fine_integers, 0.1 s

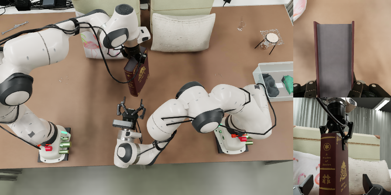R 139 33 247, 95 -21 22, -23 -97 6, 88. L 313 14 314, -5 -6 -100, -47 -88 8, 52. Camera -288 -21 1257, 39 -1 -92, -5 -100 -1
13948,3260,24683,18276,-1435,22764,8776,31285,1432,31356,29761,-7456,-455,5206

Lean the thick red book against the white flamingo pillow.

13316,3278,21432,18417,-1728,22308,8780,35113,6607,32488,28267,-12630,-434,1169
